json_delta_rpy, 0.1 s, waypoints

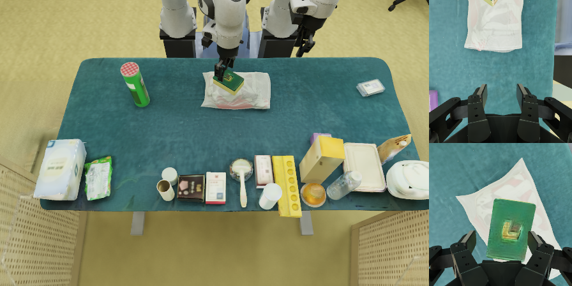R 392 -29 145, 1 -2 -100, -87 50 -2, 71. L 366 229 240, 0 -9 -100, -100 0 0, 42. Camera 1109 -68 957, -45 0 -89, 0 100 0

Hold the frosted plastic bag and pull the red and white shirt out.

{"right": {"position": {"x": 10.0, "y": -14.4, "z": 8.1}, "rotation": {"roll": -1.6, "pitch": 0.6, "yaw": 9.0}, "grip": 0.54}, "left": {"position": {"x": 12.3, "y": -6.9, "z": -27.0}, "rotation": {"roll": 0.9, "pitch": -0.6, "yaw": 0.3}}}
